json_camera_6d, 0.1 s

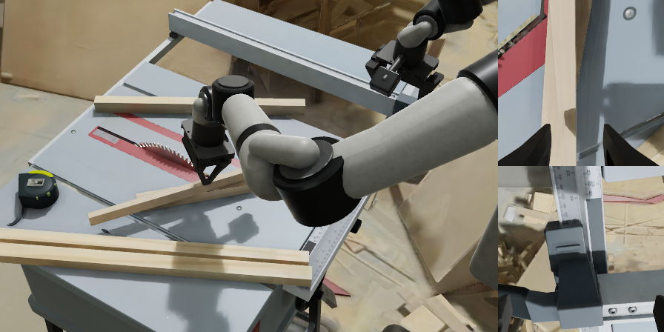R 296 -142 1256, -2 67 74, -79 -46 40, 89. L -82 14 1156, -13 72 68, 39 67 -63, 32. Camera 931, 1 -68 -73
{"right": {"position": [0.296, -0.142, 1.256], "rotation": [-0.608, 0.579, -0.544, -0.794, -0.458, 0.400], "gripper": 0.089}, "left": {"position": [-0.082, 0.014, 1.156], "rotation": [0.913, -0.183, 0.366, 0.387, 0.672, -0.631], "gripper": 0.032}}

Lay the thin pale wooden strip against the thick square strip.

{"right": {"position": [0.297, -0.140, 1.254], "rotation": [-0.608, 0.579, -0.544, -0.794, -0.458, 0.400], "gripper": 0.089}, "left": {"position": [-0.086, 0.013, 1.158], "rotation": [0.916, -0.172, 0.363, 0.377, 0.678, -0.630], "gripper": 0.032}}
